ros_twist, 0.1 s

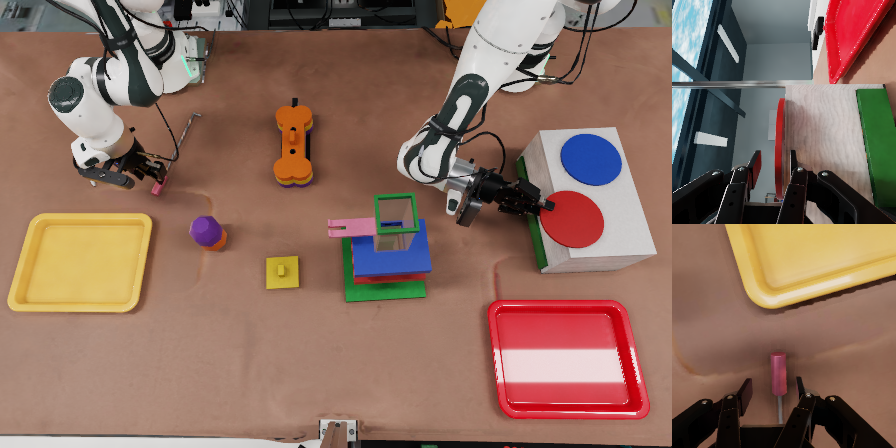R 377 -500 66, 0 0 -100, -24 -97 0, 54. L 501 480 158, 42 90 4, 1 4 -100, 35. Camera 874 25 1039, -35 -3 -93, -1 100 -2

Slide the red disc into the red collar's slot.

right_twist: {linear: {x: 0.000, y: 0.000, z: 0.000}, angular: {x: 0.00, y: 0.00, z: 0.00}}
right_gripper: {position: 0.055}
left_twist: {linear: {x: -0.005, y: -0.001, z: -0.002}, angular: {x: 0.00, y: 0.00, z: 0.00}}
left_gripper: {position: 0.035}
